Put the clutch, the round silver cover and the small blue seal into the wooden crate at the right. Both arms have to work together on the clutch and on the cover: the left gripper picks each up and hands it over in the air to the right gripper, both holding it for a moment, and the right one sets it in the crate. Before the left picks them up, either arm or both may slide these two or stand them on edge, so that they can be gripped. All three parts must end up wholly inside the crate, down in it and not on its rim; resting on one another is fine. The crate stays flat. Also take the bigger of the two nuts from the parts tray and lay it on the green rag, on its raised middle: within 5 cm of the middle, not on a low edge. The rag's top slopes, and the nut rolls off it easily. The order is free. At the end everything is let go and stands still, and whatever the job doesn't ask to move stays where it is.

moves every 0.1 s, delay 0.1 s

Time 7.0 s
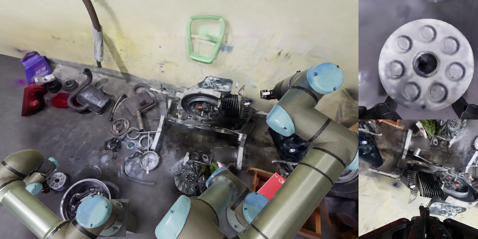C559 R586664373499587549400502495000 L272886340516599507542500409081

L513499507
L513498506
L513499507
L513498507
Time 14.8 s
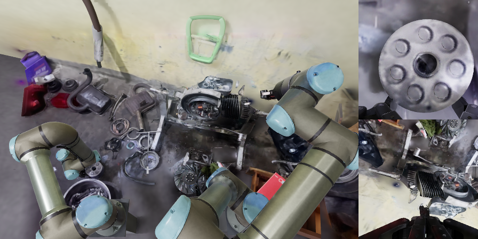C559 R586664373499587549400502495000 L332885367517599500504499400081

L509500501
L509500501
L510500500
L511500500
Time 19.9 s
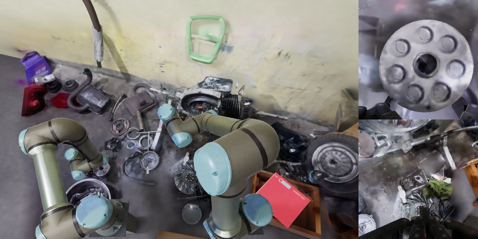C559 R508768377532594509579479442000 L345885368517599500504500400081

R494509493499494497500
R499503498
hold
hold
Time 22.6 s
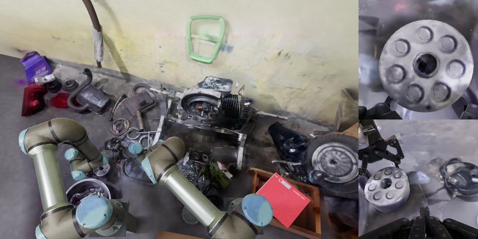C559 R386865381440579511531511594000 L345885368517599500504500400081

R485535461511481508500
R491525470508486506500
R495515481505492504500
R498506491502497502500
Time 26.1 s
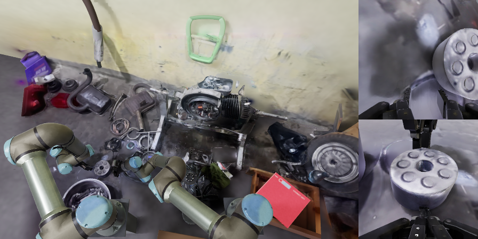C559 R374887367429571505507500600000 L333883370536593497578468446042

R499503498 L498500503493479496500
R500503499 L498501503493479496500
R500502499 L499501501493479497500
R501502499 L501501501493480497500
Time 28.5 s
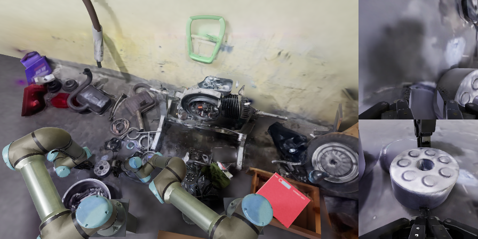C559 R374887367429571505507500600000 L336885371547588505588453509042

hold
L501500500
L502499500
L503499500
L502499500
hold
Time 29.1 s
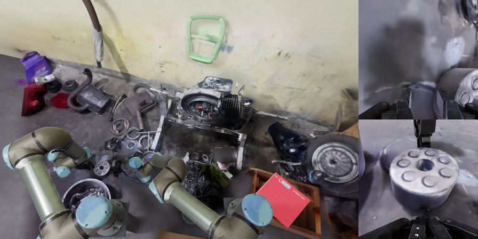C559 R374887367429571505507500600000 L336885371546588505588453509042

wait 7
L502499500
L503498499
L504497499
L504497499
L504497500
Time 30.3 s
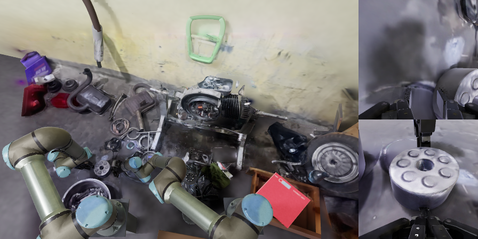C559 R374887367429571505507500600000 L336884371546589505588454509041

L504497499
L504496499
L504496499
L504496499
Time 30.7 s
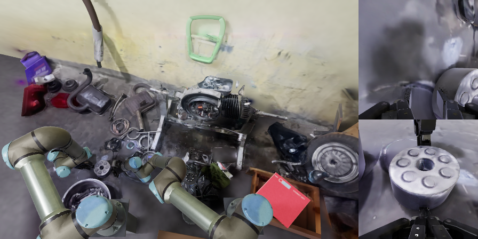C559 R374887367429571505507500600000 L337883371546589505588454509041

L504496500
L504496499
L504496500
L504496499
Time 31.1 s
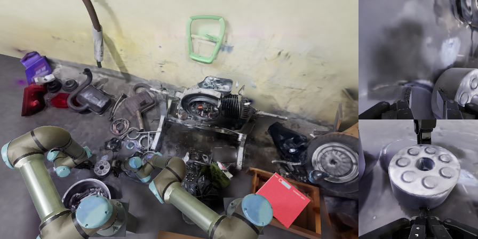C559 R374887367429571505507500600000 L337882371546589505588454509041

L504496500
L504496499
L504495500
L504495499
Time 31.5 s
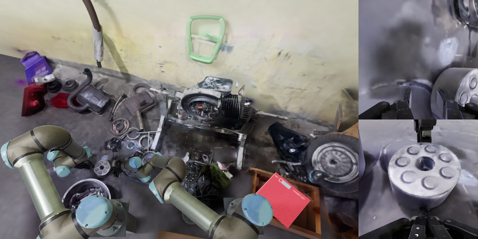C559 R374887367429571505507500600000 L337881371546589505588454509041

L504495500
L504495500
L505495500
L505495500
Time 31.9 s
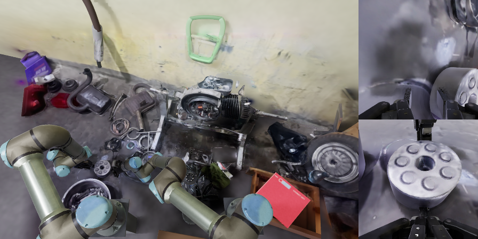C559 R374887367429571505507500600000 L338880371546589505588454509041

L504495499
L504495499
L505495499
L505495500
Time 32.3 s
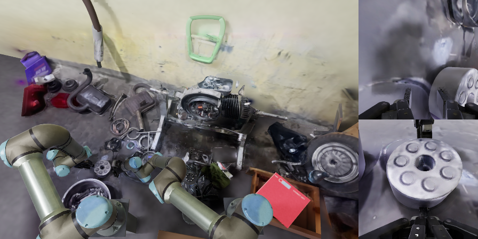C559 R374887367429571505507500600000 L338878371546589505588454509041

L505495500
L505495499
L505495499
L505495499
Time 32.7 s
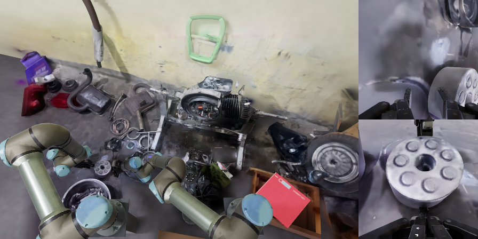C559 R374887367429571505507500600000 L339876371546589505588454509041

L505496499
L505496499
L506495499
L506495499
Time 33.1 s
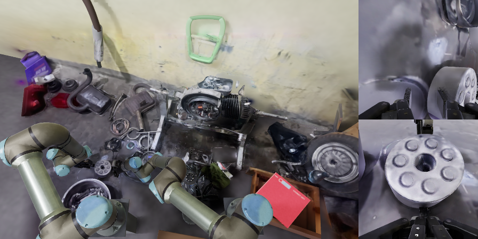C559 R374887367429571505507500600000 L340875371546589505588454509041

L506495499
L506496499
L506495499
L507495499
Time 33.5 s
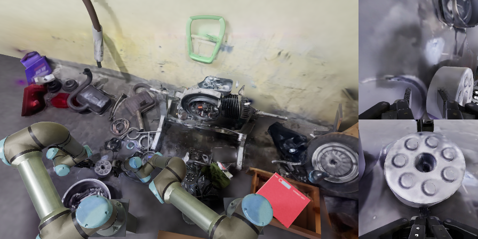C559 R374887367429571505507500600000 L341873371546589505588454509041

L507495499
L507495499
L506496499
L507496498
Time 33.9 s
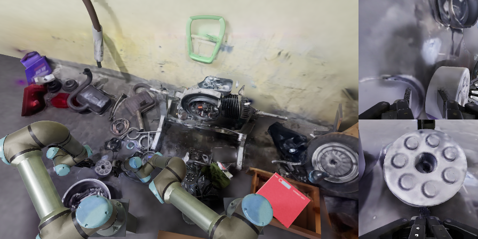C559 R374887367429571505507500600000 L342872371546589505588454509041

L507496498
L507495498
L507496498
L506497498
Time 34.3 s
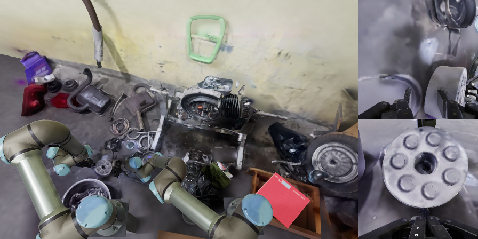C559 R374887367429571505507500600000 L343870371546589505588454509041

L505499499
L504500499
L503500499
L503500498
L503500498
L503500498
L503500498
L504501499500500495500
L504502499501500492500
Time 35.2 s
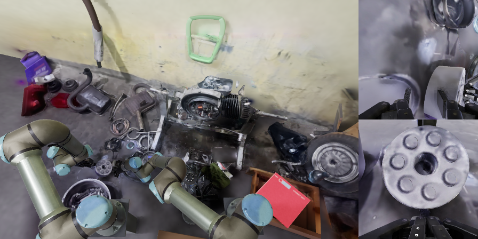C559 R374887367429571505507500600000 L343870371546589505588454509041

L504502499502500489500
L504502498502500489500
L504502498501500489500
L504503498501500489500
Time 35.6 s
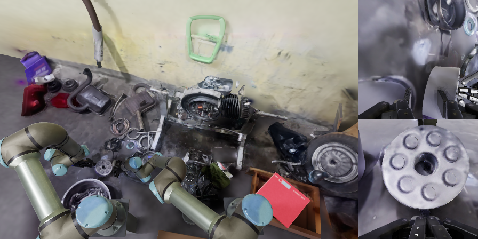C559 R374887367429571505507500600000 L344870371556582508582443508042

L504503498501501490500
L504503498502501490500
L504503498502501490500
L504503498501500489500
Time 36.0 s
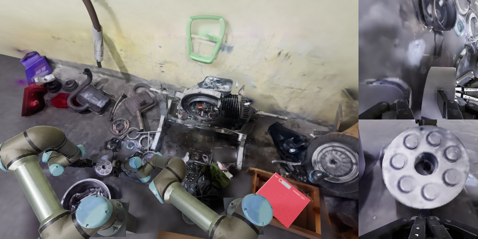C559 R374887367429571505507500600000 L345870372566575510575434505042

L504503498501501489500
L505502498501501489500
L505502498502501489500
L505502497501501489500
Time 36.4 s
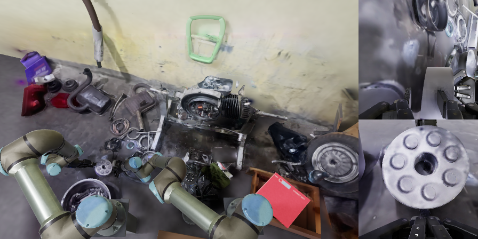C559 R374887367429571505507500600000 L345871372575565511565424503042

L504503498501501490500
L504503498501501490500
L504503498502501490500
L505502498502501489500
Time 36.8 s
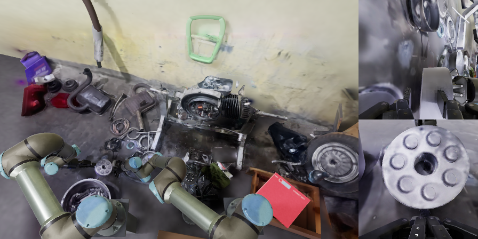C559 R374887367429571505507500600000 L346871372582555512556417500042

L504502498501501489500
L504502498501501489500
L504502498501502490500
L504501498501502490500
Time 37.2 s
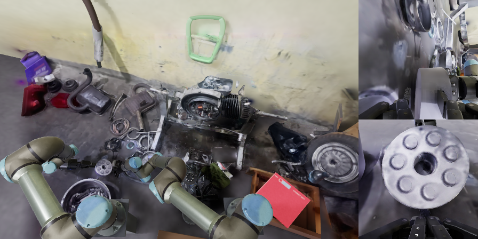C559 R374887367429571505507500600000 L347872372589544512545411497042

L504501498501502490500
L504501498501502489500
L504501498502502489500
L504501499501502489500
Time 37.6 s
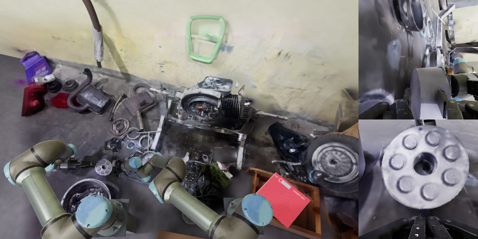C559 R374887367429571505507500600000 L348872372594532511533406494042

L503501498501501494500
L502501499
L501500498
L501501498
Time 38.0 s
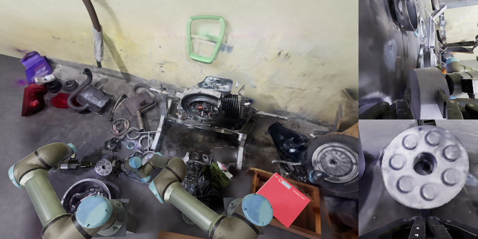C559 R374887367429571505507500600000 L348872373596526510526404492042

L501501498
L501501498
L502501499
L502501499
L500499499
L499498500499500499500
L500496500
L501495500
L504494499500500500505
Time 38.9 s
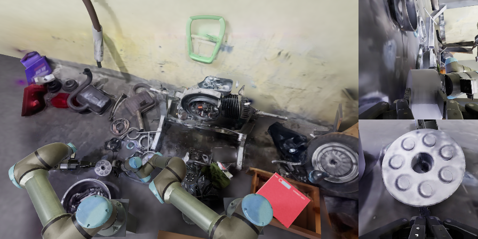C559 R374887367429571505507500600000 L348871373596525510526404492042

L505493500500500500505
L506492500500500500510
L506491500500500501506
L506492500500500502514
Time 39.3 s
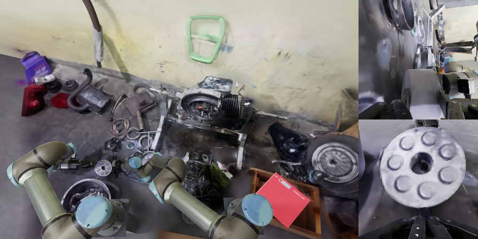C559 R374887367429571505507500600000 L350869372596525510526404492050

L505493501500499503509
L504495501500499503513
L503496501500499504505
L504499502499500507506
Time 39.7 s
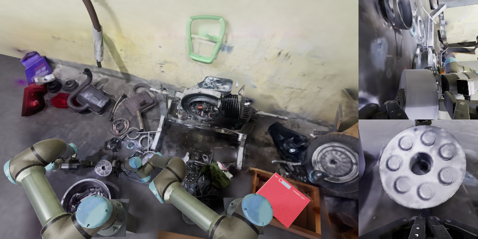C559 R374887367429571505507500600000 L352867372595528511529405493064

L504500502499499511500
L504501502499499513500
L504501501500499513500
L504502501500499513500
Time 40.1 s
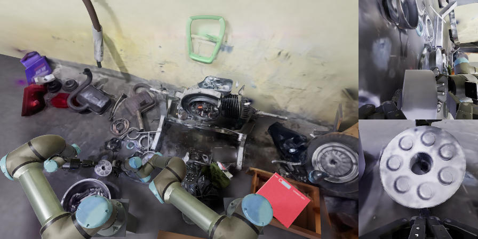C559 R374887367429571505507500600000 L354868372591540511541409495068

L504502501500499513500
L504503500499500512500
L504503500498501510500
L504503499497502507500
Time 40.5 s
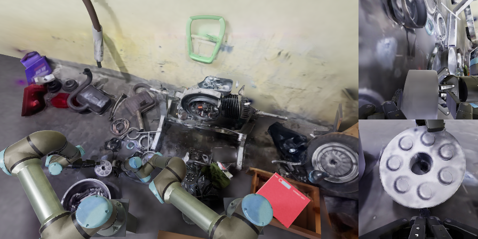C559 R374887367429571505507500600000 L355869372583554511555416496068

L504502498497503505500
L503502498498503503500
L503501498499503502500
L502501498499502501500
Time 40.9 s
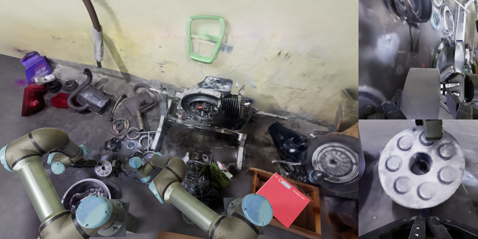C559 R374887367429571505507500600000 L357871371580559506560420497068

L503501497498503500500
L502501498498503500500
L502501499498503500500
L503502498
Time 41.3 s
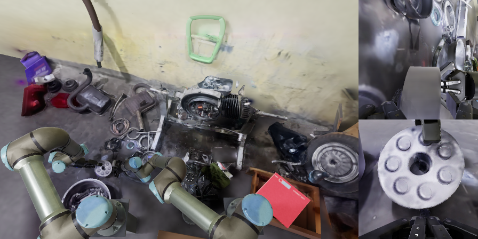C559 R374887367429571505507500600000 L357871370580560502560420496068

L503501497499502500500
L503501497
L502501497499502500500
L502501498
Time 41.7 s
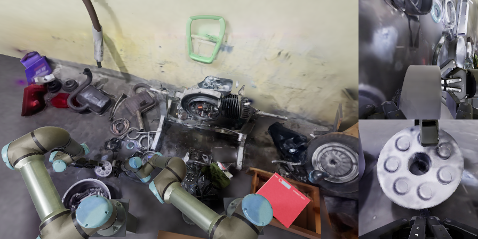C559 R374887367429571505507500600000 L358872370580560500560420496068

L502502498498502500500
L502502498
L502502498498502499500
L502502497499502499500
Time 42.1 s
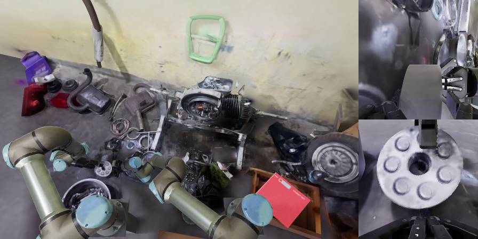C559 R374887367429571505507500600000 L359872369580560498560420496068

L501502498498502498494
L500502498499502497494
L499502499499501497494
L500501499500500498460
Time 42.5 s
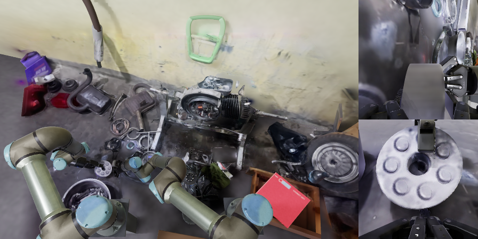C559 R374887367429571505507500600000 L359873368581558495558419496062

L500500500499500500460
L500499500500500500460
L500500500500500500460
L500499500500500500460
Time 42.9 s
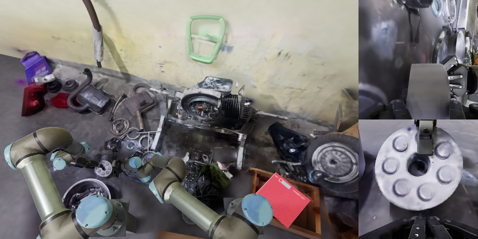C559 R374887367429571505507500600000 L359873368582558494557418496049

L500499500500500500460
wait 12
R503497499498500501500 L500498500
R506494499497501502500 L499497500
R509490499495502503500 L499494500
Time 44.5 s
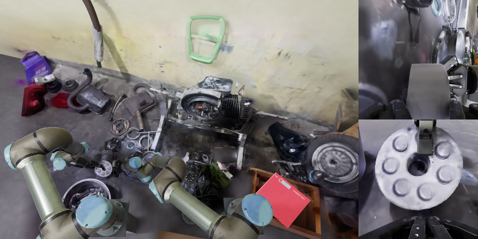C559 R375887366429570504507501600000 L359873368582558494557418496049

R509486501494503503500 L498491502
R509485501494503503500 L498490502
R510481501492504505500 L498485502
R512477501490505507500 L498479502
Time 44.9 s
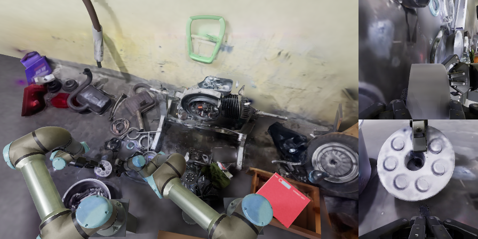C559 R379884366427568501510509599000 L359871368582558494557418496049

R512473502486506508514 L499472501
R510472502485507509509 L500469502500500499490
R508471502483507509516 L503468501500500496490
R507470502483508510505 L506468502500500493490
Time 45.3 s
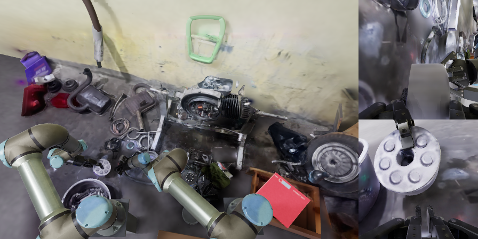C559 R383875366421561496516527595011 L359862368582557494557418496049

R506470502482508510515 L509469502499499490490
R506470502483508510509 L511469502499499488490
R507470502483508510516 L512470502499499487490
R507470503483508510508 L512470502500500486490
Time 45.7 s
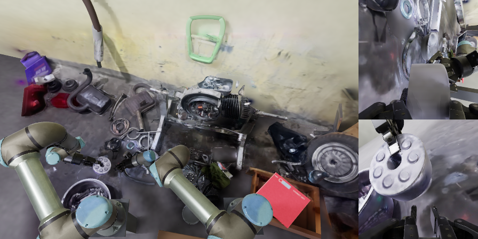C559 R386866366414550491521550584025 L363852368589546494546411498049

R507470502482508510515 L512470502499500486490
R507471502482507510508 L512470503499500486490
R508473500482507509515 L513472501499500486490
R508473501483508509508 L513472501499500486490
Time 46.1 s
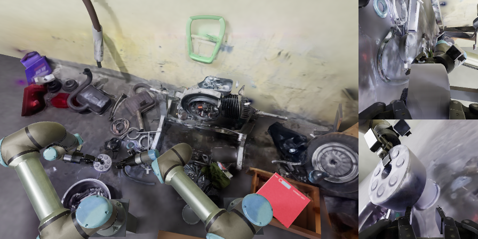C559 R388855366408538490521570568040 L368841368595530493530404498049

R508474500483508509515 L513472500499500486490
R508473501483508510508 L514472501498500486490
R508474501482507510515 L513474501499500487490
R508473501482508510508 L512476501499500488490
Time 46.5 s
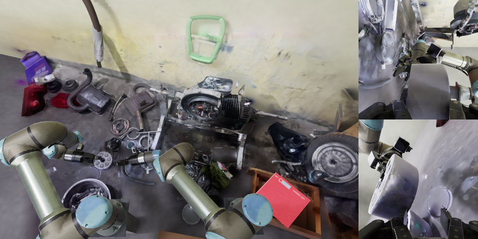C559 R391846367404525492518585549055 L372831369599513493513401499049

R507477501485507508515 L509482499499500491490
R505479501488506507508 L507489499499500494490
R504483502490504505508 L505494499499500496490
R503485502492503505500 L502495501499500497490
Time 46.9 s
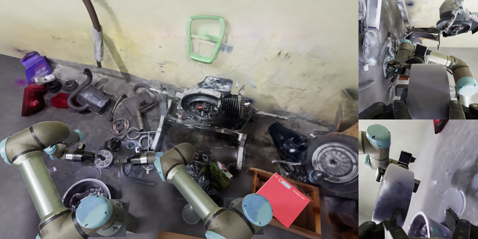C559 R393838366401515496513594531071 L375825369600502493502400500049

R503487503493503504508 L501497501
R503487502494504504508
R504490501493504504507
R503488502494503504500
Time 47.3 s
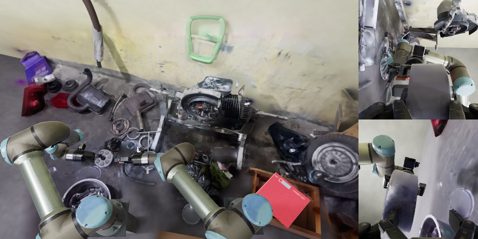C559 R394834367401510499510597521079 L376825369600500493500400500049

R501489502495502503500
R502493500496502502500
R501491502496502502508
R501491501496502503508
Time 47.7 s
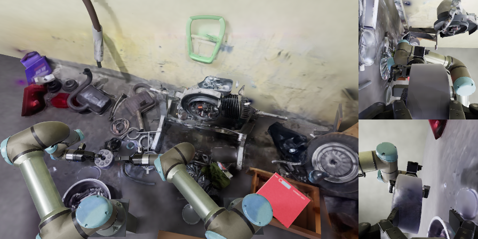C559 R395831367400507501507599514079 L376825369600500493500400501049

R501491501496502503508
R501492501497502502500
R501494500497501502500
R501494501
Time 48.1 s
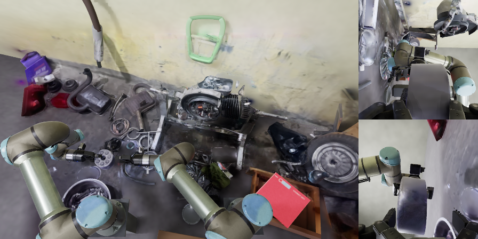C559 R396829367400505503505599509087 L376825369600500493500400501049

R501494501498501502500
R502497500
R501495501498501501500
R500494501499501501500
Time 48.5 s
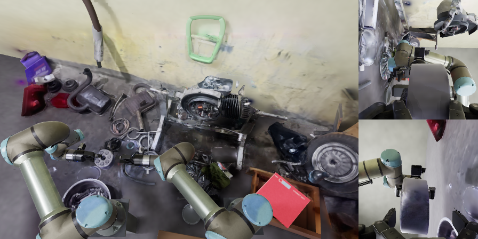C559 R396828367400503504504600506087 L376825369600500493500400501049

R500495501
R500495501499501501500
R500495501
R500495501498501502500
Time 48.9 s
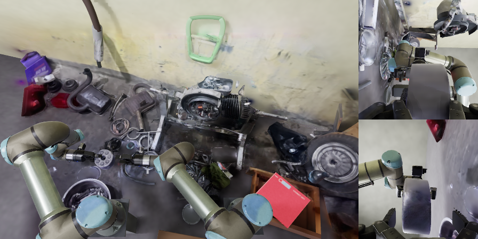C559 R397827367400503505503600504087 L376825369600500493500400501049

R500495501
R500495501498501502500
R501497500
R501496501498501501500
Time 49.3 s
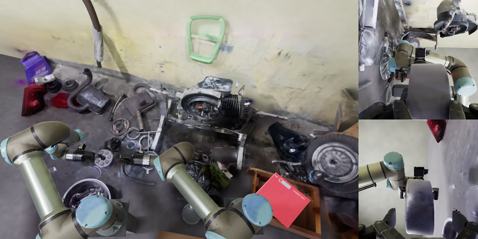C559 R397826367400501506501600502087 L376825369600500493500400501049

R501496501
R500495501
R499496501
R499497501
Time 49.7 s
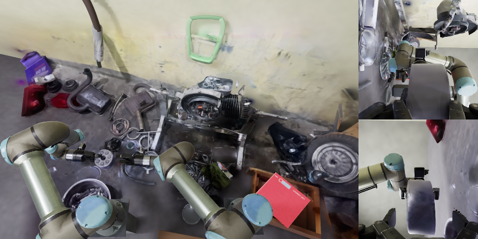C559 R397825367400501507501600500087 L376825369600500493500400501049

R499497501
R500498501
R500498501
hold
hold
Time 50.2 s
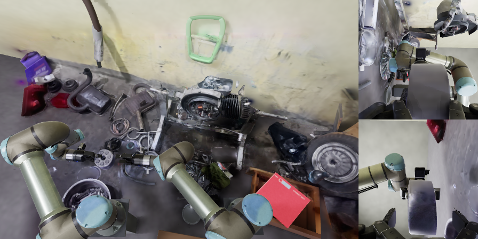C559 R397825367400501507501600500087 L376825369600500493500400501049

R496499500
R492500499
R487500499
R487502498
R488503497
R489504497
